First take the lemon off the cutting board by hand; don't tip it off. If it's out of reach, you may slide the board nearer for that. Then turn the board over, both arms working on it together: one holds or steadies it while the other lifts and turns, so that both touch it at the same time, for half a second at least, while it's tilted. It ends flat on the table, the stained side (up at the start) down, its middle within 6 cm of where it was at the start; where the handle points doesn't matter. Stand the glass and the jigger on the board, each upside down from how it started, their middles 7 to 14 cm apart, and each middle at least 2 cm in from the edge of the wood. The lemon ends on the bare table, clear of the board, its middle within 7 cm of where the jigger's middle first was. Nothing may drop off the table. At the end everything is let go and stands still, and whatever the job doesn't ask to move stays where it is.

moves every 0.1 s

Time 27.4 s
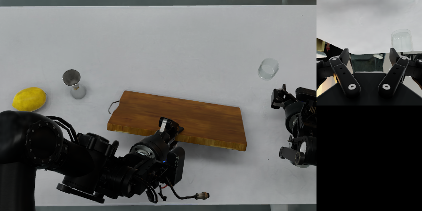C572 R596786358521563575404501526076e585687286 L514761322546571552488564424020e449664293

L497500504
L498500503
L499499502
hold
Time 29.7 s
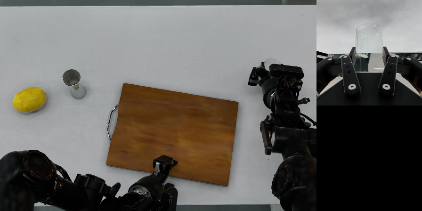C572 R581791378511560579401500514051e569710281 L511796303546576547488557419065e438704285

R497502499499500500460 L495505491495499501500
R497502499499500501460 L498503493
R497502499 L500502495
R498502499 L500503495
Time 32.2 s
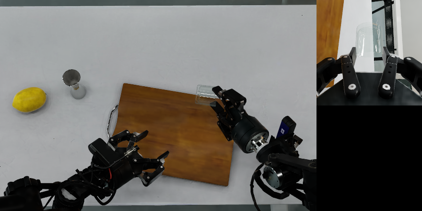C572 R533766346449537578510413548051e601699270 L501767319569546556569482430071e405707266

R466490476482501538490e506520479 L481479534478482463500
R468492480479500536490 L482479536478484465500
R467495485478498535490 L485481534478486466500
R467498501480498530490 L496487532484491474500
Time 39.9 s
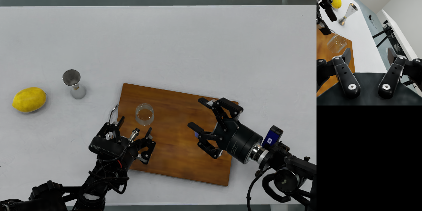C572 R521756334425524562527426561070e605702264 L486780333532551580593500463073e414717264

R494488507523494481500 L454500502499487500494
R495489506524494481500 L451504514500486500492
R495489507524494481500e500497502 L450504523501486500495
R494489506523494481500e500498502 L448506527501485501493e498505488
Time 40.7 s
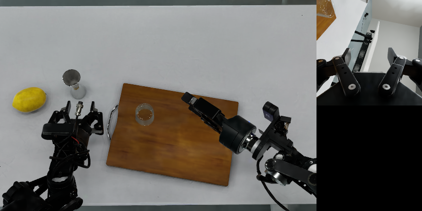C572 R516749339427523564468405498070e604697269 L449784349503550586600500497060e410720254

R494489506523494480500 L477503514501496500500
R493489505522494481500 L489501507e503504495
R493488506521494482500 L495500502e503506493
R494491504515495487500 L502502498
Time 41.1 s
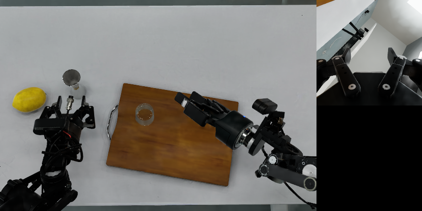C572 R514745341428524565446423467070e603692273 L444784352500549587600500500060e410721253

R495493503510496492500e499498502 L502502499
R498497502505498496500e500502499
hold
hold
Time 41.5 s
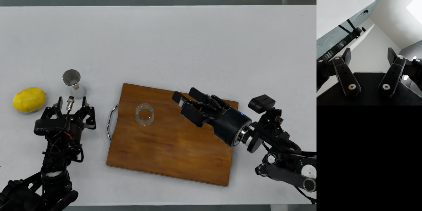C572 R513744341427523565442428461070e603692273 L444785352500550587600500500060e411721253

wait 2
L500503506
L500506512
L500510520
L501513525
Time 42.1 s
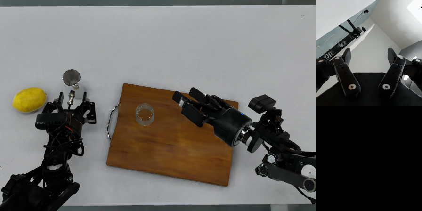C572 R513744341427523565442428461070e603692273 L444788357500550587600500499060e415722257

L502512524
L502510521
L502506514
L501503508
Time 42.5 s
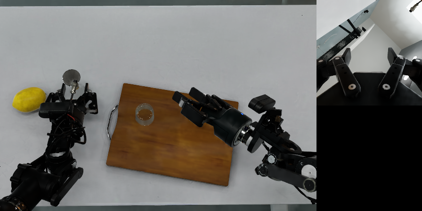C572 R513744341427523565442428461070e603692273 L444792364500550587600500499060e422723262

L501502504500500500460
L500501502500500500460
L501500501500500499460
L500500501500500499470
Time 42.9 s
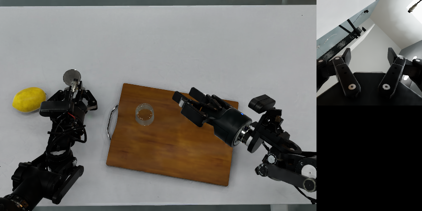C572 R513744341427523565442428461070e603692273 L445792365501550587600500499021e423723263

L500500501500500500480
L500500500500500500480
L500500500500500500480
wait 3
L499492499
L499484499500499499490
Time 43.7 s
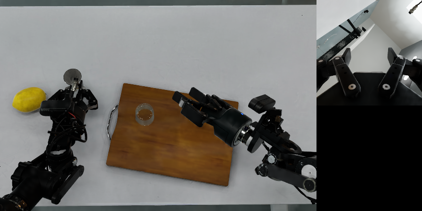C572 R513744341427523565442428461070e603692273 L445790365501550587600500499021e421722262

L501472496500498491490
L504465494501497484490
L512466491501494473490
L519473488500493465490
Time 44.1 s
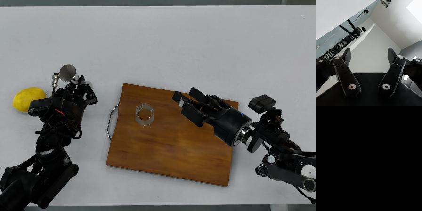C572 R513744341427523565442428461070e603692273 L450777362511547587595469506021e414722257

L527477485498493461490
L528480484496493459490
L531480484494494458490
L533481484492495459490
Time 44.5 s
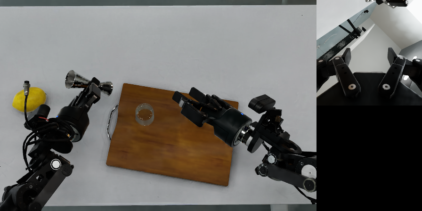C572 R513744341427523565442428461070e603692273 L462768357529542586560422518021e414725248

L533480485490496459490
L533480485488496459490
L533479485486497460490
L533479484484498461490e509506491
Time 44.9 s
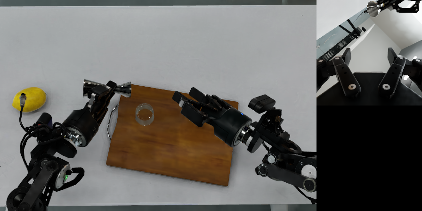C572 R513744341427523565442428461070e603692273 L475760351547535581506407537021e418729242

L532479485482499462490e508505495
L531479486480500463490
L531482491478500464490
L532486496477500465490
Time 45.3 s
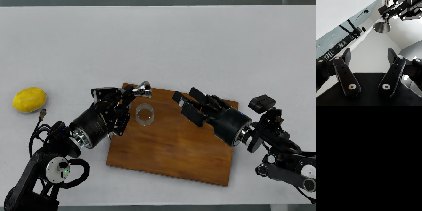C572 R513744341427523565442428461070e602692273 L487753346564529571461433563021e423731242

R494502505 L531494507478501470490e511499523
R488504510 L530500516480501474490e509494533
R479506517 L520503518488501485490
R474507522 L515502514494501492490
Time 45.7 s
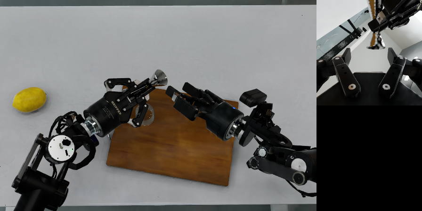C572 R508746347428524565442428461070e597695276 L497753350573524564445465576021e427730251

R474506521 L510500507497501496490
R476505518 L504498503e490494509
R483502511 Le485493507
R489500506 L496501502
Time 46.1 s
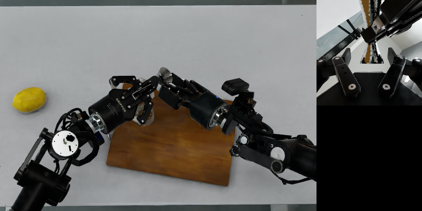C572 R501748353427523565442428461070e589698280 L500753351574523563445468577021e426728254

R495500504500501501460 L497500501
R497500502500501501460
R498500500500500500460 Le493496503
R500501501500500500460 Le493496504
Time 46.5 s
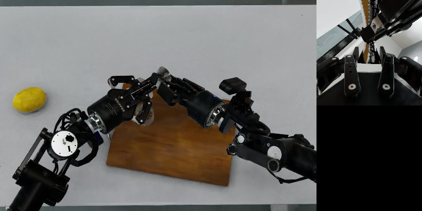C572 R500748353428523565443428461041e588699281 L499754352574524563444468577021e425728255

R500500501500500500460 L500498500
R500501500500500500460
R501501500
hold
hold
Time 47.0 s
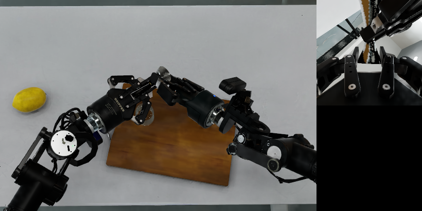C572 R500748353427522565443428461041e588699281 L499754352574524563445467577021e424727255

hold
hold
hold
L501499500501500500536
L501499500501500500536
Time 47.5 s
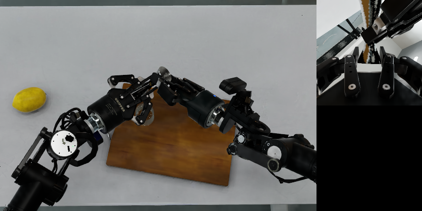C572 R500749353428523565442428461041e588699281 L499753351574522563445467577035e424727255

L499501501500499501531
R498498500 L498504501499499501512
R498498500 L499503500
R498498500 L499503500
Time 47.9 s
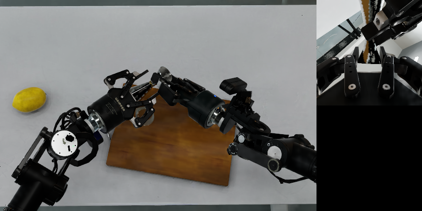C572 R500749353428523565442428461041e588699281 L499753352574523563445467576056e424727255

R498498500
hold
hold
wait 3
L495499496
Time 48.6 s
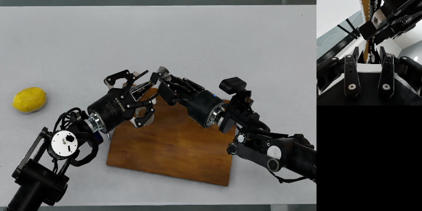C572 R500748354428523565443428461041e588699281 L499753351574523563445467577056e423727255

L490497492
R504503499503505497490 L478495485500499501500
R507505498507510495490 L469494481500499502500
R511511495511516490490 L458498484501498509507e464487481
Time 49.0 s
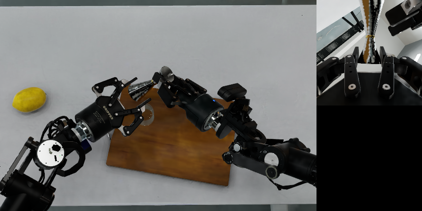C572 R503749354437521575434435463041e587700280 L490751345573525564445465576057e416726249

R514515494513520486490 L451501490502497516507e461482485
R513517490510517481490e487518496 L443504498503496522509
R514519490507515477490e488517496 L439506504503495526506
R519520492501510474490 L438505506501494527508
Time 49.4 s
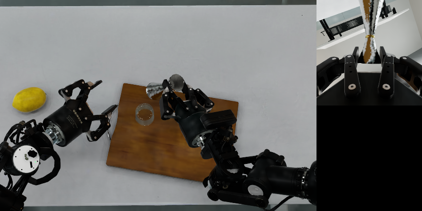C572 R510756351463525590411464474041e582703281 L468754345558544569454448572067e403718245

R517520492494500473490 L440504506500494527506
R509506498497499483490 L465500504500497516500
R512504500496497484490 L466503503498497515506
R510509496492491477490e482450522 L454510503495494520505
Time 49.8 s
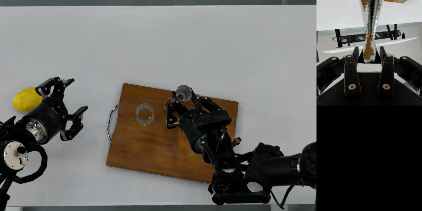C572 R515764348470545584405488473041e578693287 L451757346538560570465439571074e397711247

R506508501495490481490 L445516506494492523508
R506519502496495490490 L449522506492492522505e493479520
R505525500498498495490 L451529505488490519508e498482526
R502523500 L451528508488489518506
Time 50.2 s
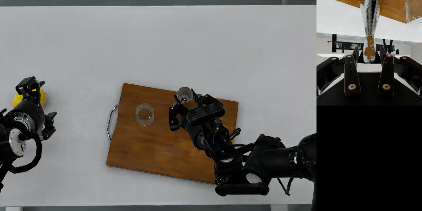C572 R517770349471552580406500466041e575689289 L429769347508578562474441577082e395705254

R501517499 L455528507487490515506
R501510499 L461529506486490511500
R501505500500500500525 L472520506489492507500
R501504499500500500525e505507497 L483512505493495504500e508488522
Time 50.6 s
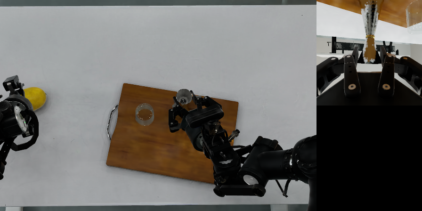C572 R516774349470552580406500465051e574692289 L415780348490588547471452583086e399703263

R502504498499501500523e505506497 L493504504497498502500e502489513
R504502500499501500506 L494497505
R503501500 L497497503
R502501500 L498499501
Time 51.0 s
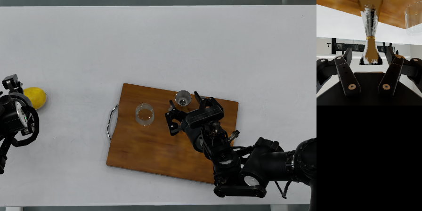C572 R516774348471553580406500466065e576693288 L414780348488588545471453584086e400701266

hold
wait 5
Re509510494
Re518520487
R503502499e520526482
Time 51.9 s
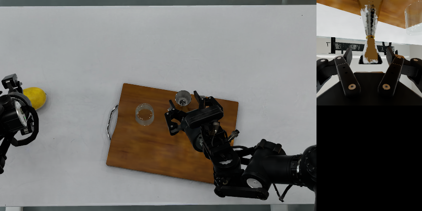C572 R516774349470552580406500465065e579697285 L413780349488588546471453583086e400701266

R503502500e518528480
R504502500e517530476
R507503500e513525479
R509501502
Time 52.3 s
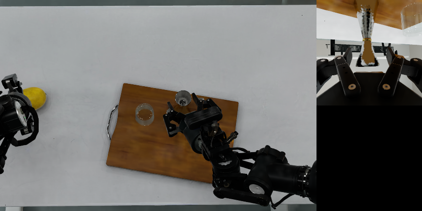C572 R515775347469553579406498465065e583704280 L413780349488588546471453583086e400701266

R507498504
R505498504
R503499502
R502499502
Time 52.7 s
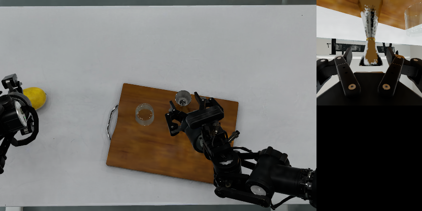C572 R517775348471553580406500466065e585706278 L413780349488588546471453583086e400701266

R501499502
hold
hold
hold
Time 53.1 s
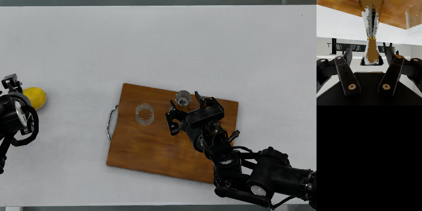C572 R517774348471553580406500466065e585707278 L413780349488588546471453583086e400701266

R502497496 L500507502
R503494492 L499515504
R507489483 L500525508
R509485477 L500532510
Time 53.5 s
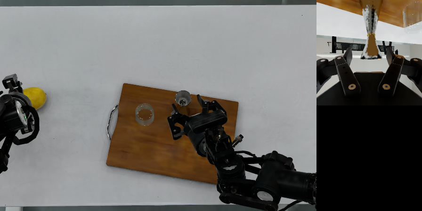C572 R518770344470552580407501464065e589707274 L412787351488588546471453583086e404704268

R517485476e527538443 L501531511e522508515
R528492472497503501500e526525448 L502526512e523506516
R532493475498502501500 L501514511
R533490481 L503509506
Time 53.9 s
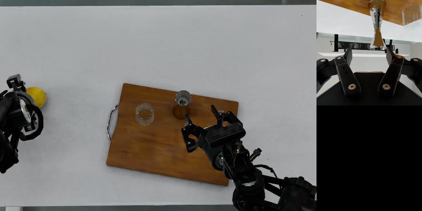C572 R528765335471552580406500466065e600714257 L411796355488588545471453583086e411706273

R535488485 L503505503500500499460
R534488486e525485474 L503503502500500500460
R525491489e517492476 L503501501500500500460
R518497491 L504501500500501500460
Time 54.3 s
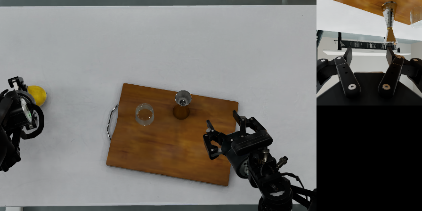C572 R538760331471552580406500466065e609709249 L411796356488588545471453583061e413707274

R508499495 L503501500500500500460
R503499499 L503501500500500499460
L502501500
hold
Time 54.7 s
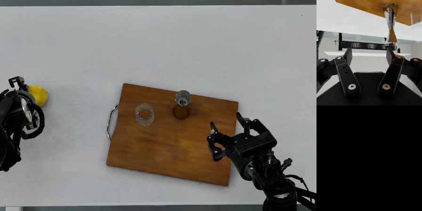C572 R540760330471552580406500466065e610708248 L411796356488588545471453583061e413707274

hold
hold
L501490497498500499490
L502479495496501499490
L512473499491502499490
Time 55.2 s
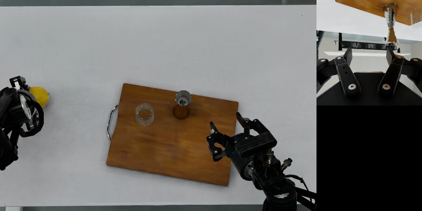C572 R540760330471552580406500466065e610708248 L414793353490591540471459587061e411704274

L523474503488502498490
L544482512495502499490
L555493515502502500490e525494518
L556505513509504501490e520505508
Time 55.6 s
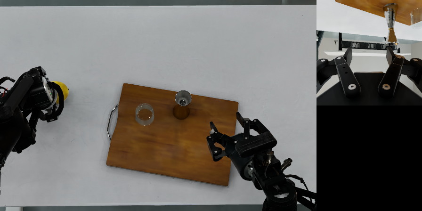C572 R540760330471552580406500466065e610708248 L430788357492593536472463589061e418701281

L547506515514504504490
L529518506509502502490
L515526503503501500490
L500520502
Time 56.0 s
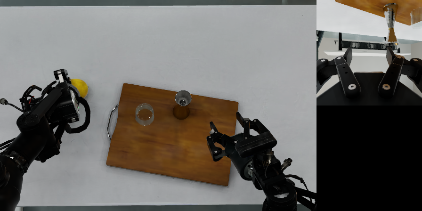C572 R540760330471552580406500466065e610708248 L440795360491589546475454585061e426706281

L501511501
L500504501501500501527
L499502501501500501527
L499501500500500500524
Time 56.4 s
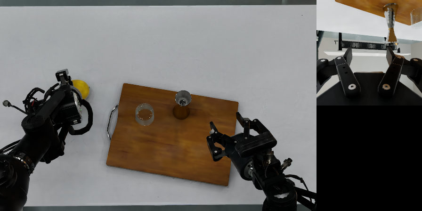C572 R540760330471552580406500466065e610708248 L441797360491588546475453585083e428708281

L498499501500500500507
L498499501
L498498502
L498498502
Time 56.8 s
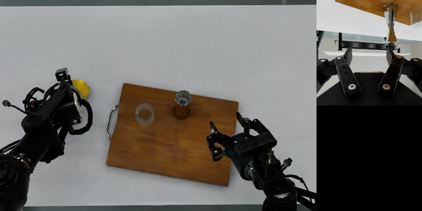C572 R540760330471552580406500466065e610708248 L441797360491588546475453585086e428708281

L498499501
hold
hold
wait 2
L500495498
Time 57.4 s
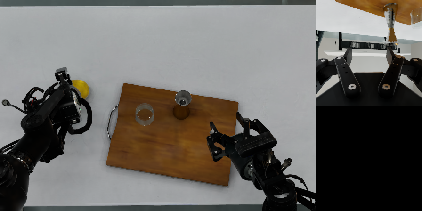C572 R540760330471552580406500466065e610708248 L441796360491588546475453585086e427707281

L501491495
L499480490503500501500
L496473485506500501500
L488467482509500502500
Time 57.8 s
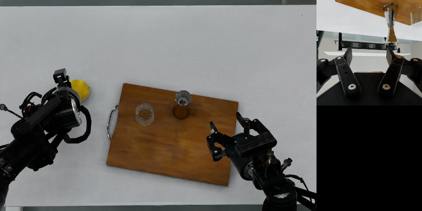C572 R540760330471552580406500466065e610708248 L442789356492586551475449582086e417702279

L480464479510500503500e467433514
L471455479505499504500e470425512
L461452474497498503500e470427503
L468461484493498501500e481445499
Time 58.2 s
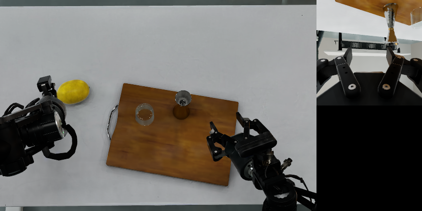C572 R540760330471552580406500466065e610708248 L434775347490586550476449583086e407682281

L485473495493499499500
L495488498496500499500
L498495501
hold
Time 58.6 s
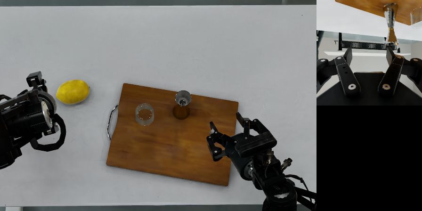C572 R540760330471552580406500466065e610708248 L431771346491588546475453585086e405674281

hold
hold
hold
hold
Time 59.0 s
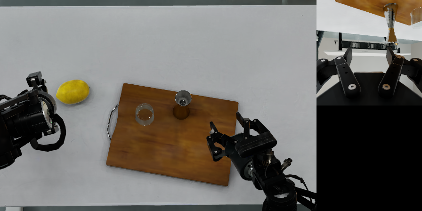C572 R540760330471552580406500466065e610708248 L431771346491588546475453585086e405674281

hold
hold
hold
hold
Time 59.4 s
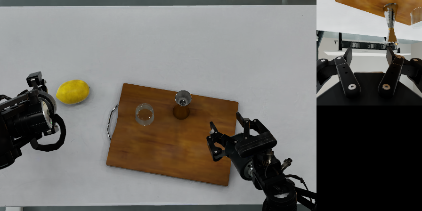C572 R540760330471552580406500466065e610708248 L431771346491588546475453585086e405674281

hold
hold
hold
hold
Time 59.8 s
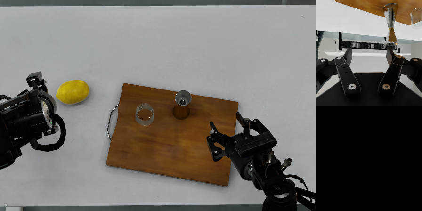C572 R540760330471552580406500466065e610708248 L431771346491588546475453585086e405674281

done
